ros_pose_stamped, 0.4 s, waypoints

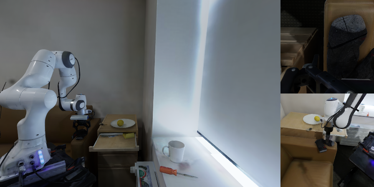R 431 295 210, -1 0 -100, -66 75 0, 89. Camera -200 -848 732, 79 60 -13, 61 -79 2
pose: {position: {x: 0.4312, y: 0.2947, z: 0.2095}, orientation: {x: 0.351, y: -0.936, z: -0.001, w: 0.003}}
gripper: {position: 0.0888}

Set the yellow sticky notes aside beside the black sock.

pose: {position: {x: 0.4401, y: 0.2834, z: 0.2699}, orientation: {x: 0.333, y: -0.943, z: 0.003, w: 0.002}}
gripper: {position: 0.0884}
